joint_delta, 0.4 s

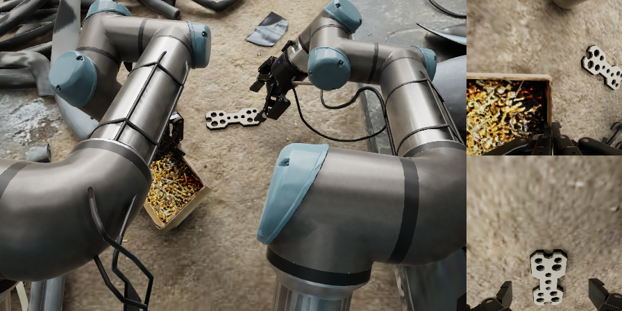R joints 81 -38 60 -102 -59 -109, 791 -34 50, -7 54 -84, -99 -12 0, 88. L joints 83 -44 61 -297 114 -45, 624 134 101, 11 -42 -90, 57 -72 41, 4. Camera 151 -4 860, 52 2 -85, 2 -100 -1

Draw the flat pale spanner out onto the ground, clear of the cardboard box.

L459569399601424466496
